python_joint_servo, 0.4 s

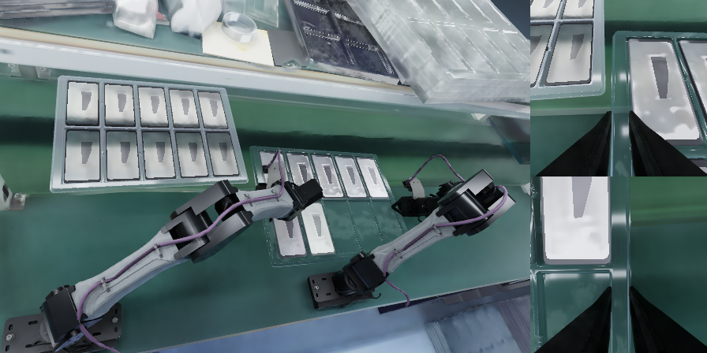R joints -65 116 72 -35 -22 -61, 228 -659 34, 42 1 -91, -3 -100 -2, 21. L joints -69 148 119 -39 -40 -59, 307 -157 41, 71 -4 -70, -3 -100 3, 21. Camera -114 212 825, 47 -39 -79, -20 -92 33
right.servo_j([-1.128, 2.022, 1.250, -0.611, -0.389, -1.059])
right.gripper.move(0.021)
left.servo_j([-1.199, 2.578, 2.078, -0.672, -0.704, -1.031])
left.gripper.move(0.021)

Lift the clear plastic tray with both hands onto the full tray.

right.servo_j([-1.103, 1.938, 1.246, -0.672, -0.386, -1.031])
right.gripper.move(0.000)
left.servo_j([-1.183, 2.500, 2.029, -0.688, -0.700, -1.011])
left.gripper.move(0.000)
